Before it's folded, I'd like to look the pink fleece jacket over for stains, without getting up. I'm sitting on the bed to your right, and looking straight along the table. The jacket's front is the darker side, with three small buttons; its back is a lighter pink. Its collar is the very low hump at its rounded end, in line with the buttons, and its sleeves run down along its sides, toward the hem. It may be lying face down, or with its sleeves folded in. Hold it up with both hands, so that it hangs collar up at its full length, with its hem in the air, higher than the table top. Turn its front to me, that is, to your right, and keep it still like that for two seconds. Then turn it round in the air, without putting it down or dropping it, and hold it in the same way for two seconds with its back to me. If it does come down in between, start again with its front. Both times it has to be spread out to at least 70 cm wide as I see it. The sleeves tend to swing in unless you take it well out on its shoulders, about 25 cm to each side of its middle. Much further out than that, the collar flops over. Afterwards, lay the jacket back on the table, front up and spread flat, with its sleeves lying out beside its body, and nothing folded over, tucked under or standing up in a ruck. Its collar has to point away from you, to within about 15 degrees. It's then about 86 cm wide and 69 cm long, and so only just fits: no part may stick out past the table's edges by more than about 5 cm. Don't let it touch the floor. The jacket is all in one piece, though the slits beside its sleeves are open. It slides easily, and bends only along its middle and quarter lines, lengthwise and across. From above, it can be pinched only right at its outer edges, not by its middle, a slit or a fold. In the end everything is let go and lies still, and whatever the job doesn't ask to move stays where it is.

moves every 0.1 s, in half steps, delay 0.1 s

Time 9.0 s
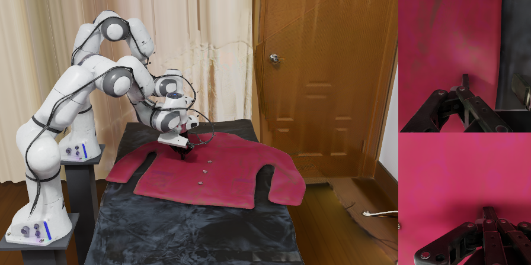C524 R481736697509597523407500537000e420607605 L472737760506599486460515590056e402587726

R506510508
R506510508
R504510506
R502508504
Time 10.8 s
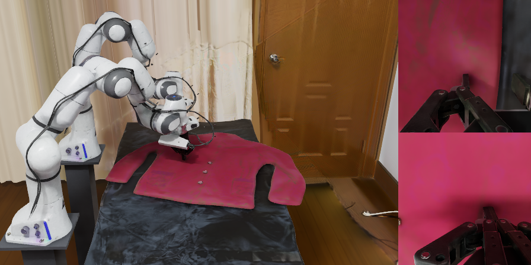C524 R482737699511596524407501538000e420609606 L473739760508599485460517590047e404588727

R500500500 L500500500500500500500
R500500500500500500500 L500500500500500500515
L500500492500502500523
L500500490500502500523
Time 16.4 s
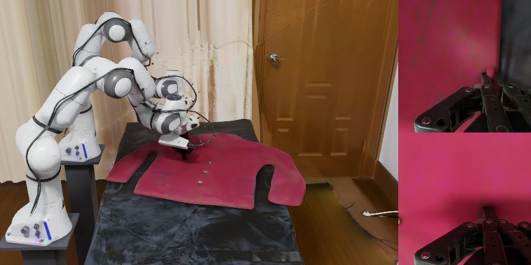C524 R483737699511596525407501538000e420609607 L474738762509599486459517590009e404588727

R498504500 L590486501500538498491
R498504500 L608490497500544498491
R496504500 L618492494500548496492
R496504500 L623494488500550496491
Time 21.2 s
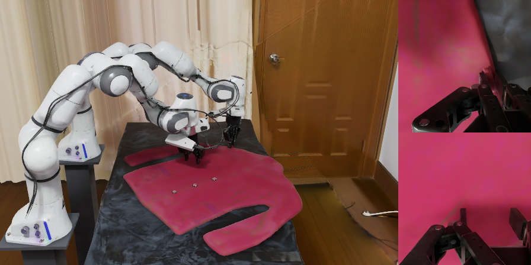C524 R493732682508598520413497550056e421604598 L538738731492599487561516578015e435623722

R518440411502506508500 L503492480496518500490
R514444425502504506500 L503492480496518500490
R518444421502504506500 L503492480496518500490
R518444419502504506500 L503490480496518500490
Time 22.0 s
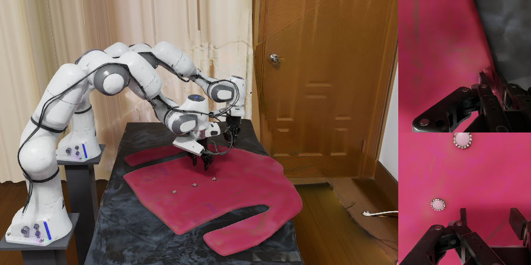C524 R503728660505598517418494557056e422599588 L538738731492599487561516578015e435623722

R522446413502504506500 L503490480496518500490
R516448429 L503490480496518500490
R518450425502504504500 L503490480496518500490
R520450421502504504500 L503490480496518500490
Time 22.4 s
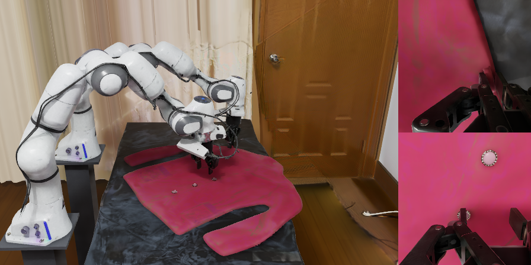C524 R507726649504599516420493560056e422598584 L538738731492599487561516578015e435623722

R524450413502504504500 L503490480496518500490
R520452427 L503490482496518500490
R524452425504504504500 L503490482496518500490
R526452423504504504500 L503490482496518500490
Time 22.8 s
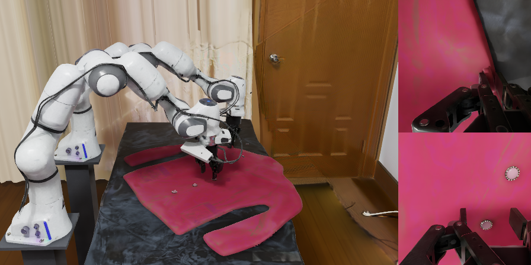C524 R511725638502599515423492563056e423598580 L538738731492599487561516578015e435623722

R532452416504504504500 L503490482496518500490
R525452431 L501492484496516500490
R528452429504504504500 L501492486496516500490
R530454429504504504500 L500494490496514500490
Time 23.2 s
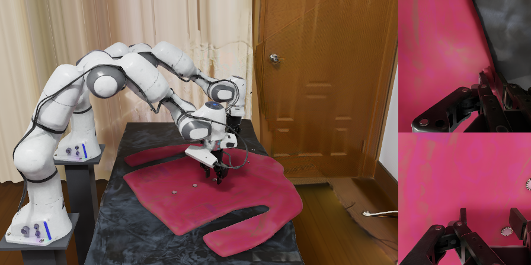C524 R515725628501599515425491565056e423598577 L538737730492599486562516577015e435623722

R536454420504504504500 L498494494498512500490
R529456437 L498494496498512500490
R533460434504504504500 L498494498498510500490
R535466432506504504500 L498494498498508502490
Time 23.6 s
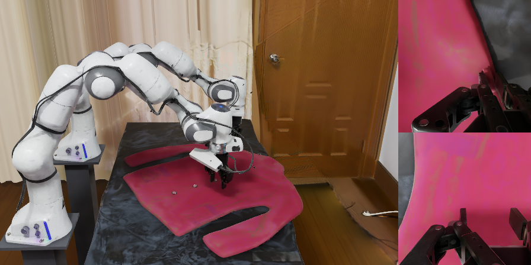C524 R520723616500599513427491568056e424598574 L539737729492599486565516575016e435623722

R542468424506504504500 L498494498498506502490
R537472442506502504500 L498496500
R539476438506504504500 L500496502
R543478436506504504500 L500496502
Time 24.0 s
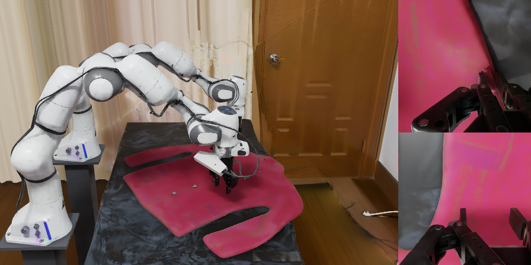C524 R524722605499599512430490571056e425598571 L538737728491598485566517573016e435623722

R548478426506504504500 L500496502
R541478442508502502500
R543478438508504504500
R545480434508504504500
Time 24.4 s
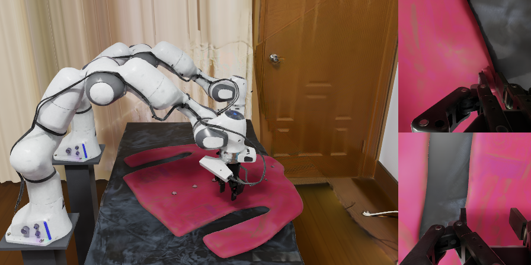C524 R529723595497599511433490573056e428601568 L538737728490598485567518572016e435624722

R550480426506504504500
R543478442508502502500
R545480438508504502500
R545482436508504504500
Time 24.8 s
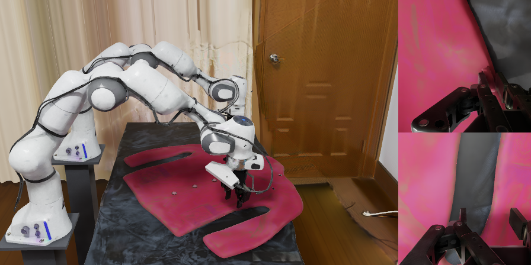C524 R534724584495599511436489576056e431604565 L538737728490598485567518572016e435624722

R550482424506506504500
R543480442506504502500
R545484438506504502500
R547488434506504502500
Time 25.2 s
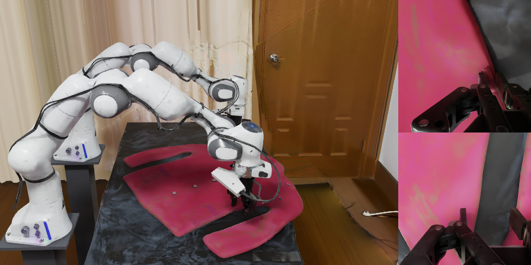C524 R538726574493599510439488578056e435609562 L538737728490598485567518572016e435624722

R550488424506506504500
R545484438506504502500
R545490436508502502500
R545492440508502500500
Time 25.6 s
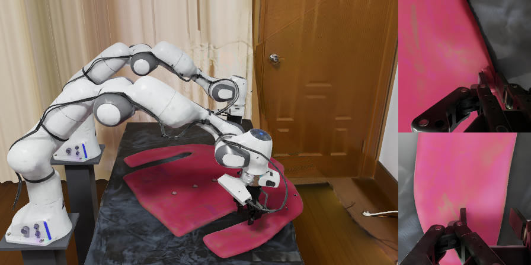C524 R543728564491599510443487581056e438615559 L538737728490598485567518572017e435624722

R543492442508502500500
R541490446506500500500
R536486456506500500500
R532484464506498498500
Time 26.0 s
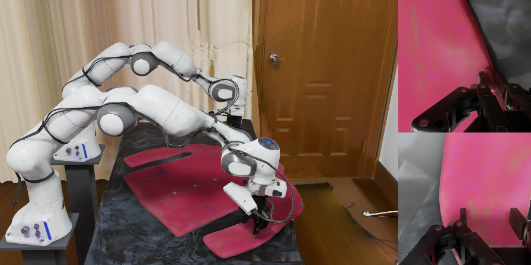C524 R546731556490599510445486583056e442621557 L538737728490598485567518572017e435624722

R527482471506496498500
R523480475508496496500
R521478477508496496500
R519476477508496496500
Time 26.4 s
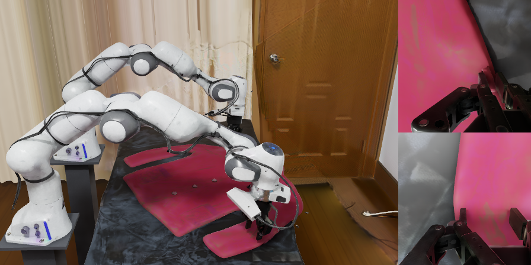C524 R549734553490599510446486583056e443626556 L538737728490598485567518572017e435624722

R519476479506496498500
R519476479506496498500
R517474483506496498500
R515472487506496496500
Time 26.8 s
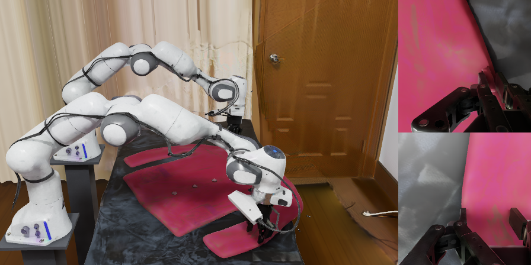C524 R550735550490599510446486583056e444628555 L538737728490598485567518572017e435624722

R512468491506496496500
R512466491506496496500
R512464493506496496500
R512466493506496496500
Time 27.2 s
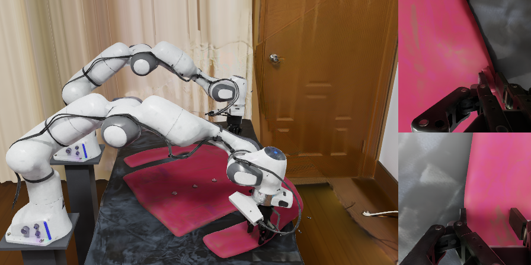C524 R550736550490599510446486583056e444629554 L538737728490598485567518572017e435624722

R508468494506498498500
R504476498506498500500
R500486502
R498494506
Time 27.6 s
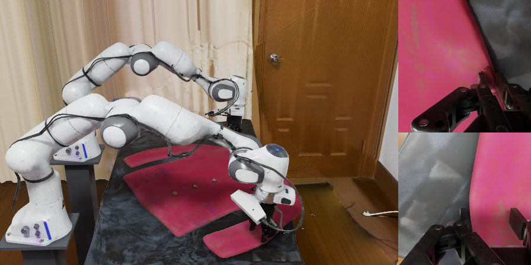C524 R552732548491599511444485582056e444629554 L538737728490598485567518572017e435624722

R498500508
R498502506
R498504504
R498504502
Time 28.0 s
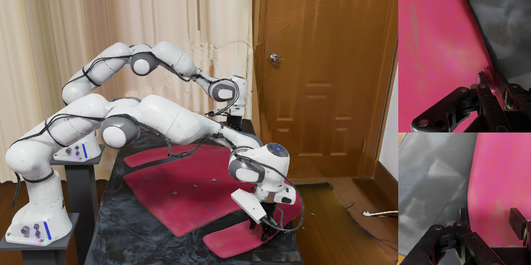C524 R552731548491599512444484581056e444629553 L538737728490598485567518572017e435624722

R498504500
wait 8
R506508496
R510516493
R512520491
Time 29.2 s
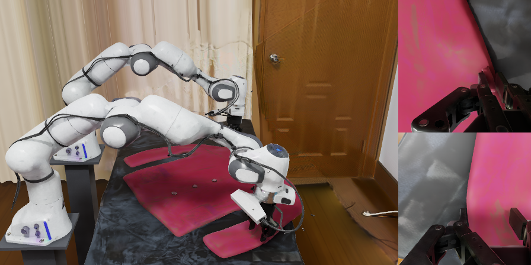C524 R551732549490599513444484581056e444629553 L538737728490598485567518573017e435624722

R518522491
R520516493
R520516493
R518516495
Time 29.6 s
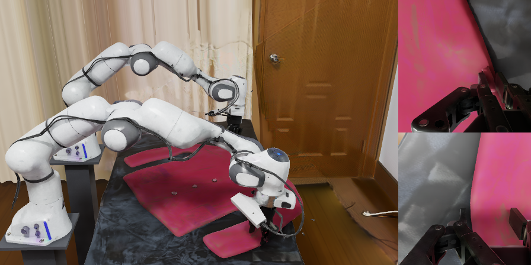C524 R551735548489599513445483582056e445632553 L538737729490598485567517573017e435624722

R516516495
R514514495
R514510495
R514504497
